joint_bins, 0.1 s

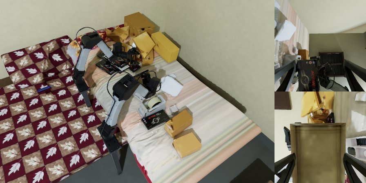R joints 14 120 62 28 -59 64, 428 -29 213, 24 94 -25, -5 -24 -97, 96. L joints 0 119 54 64 51 -89, 485 147 267, 62 -78 -1, 1 -1 100, 98. Camera -81 -777 1150, 33 55 -77, 86 -52 0

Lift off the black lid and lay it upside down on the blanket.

131 129 142 86 127 88 242 130 128 128 128 128 128 255
